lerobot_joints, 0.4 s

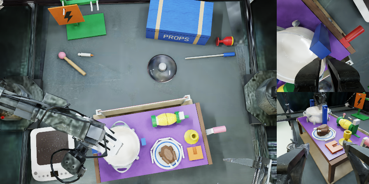R joints 81 10 36 -78 95 138, -241 -219 202, 34 94 -9, 94 -34 1, 63. L joints -21 1 13 -2 72 103, -131 120 169, -6 -5 -100, 55 83 -7, 5. Camera -163 12 949, 21 1 -98, -2 -100 -1
{"right_j1.pos": 81.0, "right_j2.pos": 9.9, "right_j3.pos": 36.1, "right_j4.pos": -78.0, "right_j5.pos": 94.8, "right_j6.pos": 137.6, "right_grip.pos": 99, "left_j1.pos": -20.7, "left_j2.pos": 0.7, "left_j3.pos": 12.5, "left_j4.pos": -2.2, "left_j5.pos": 72.0, "left_j6.pos": 103.0, "left_grip.pos": 9}

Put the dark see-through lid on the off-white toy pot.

{"right_j1.pos": 81.0, "right_j2.pos": 9.9, "right_j3.pos": 36.1, "right_j4.pos": -78.0, "right_j5.pos": 94.8, "right_j6.pos": 137.6, "right_grip.pos": 100, "left_j1.pos": -20.7, "left_j2.pos": 0.6, "left_j3.pos": 12.4, "left_j4.pos": -2.2, "left_j5.pos": 72.2, "left_j6.pos": 103.6, "left_grip.pos": 27}
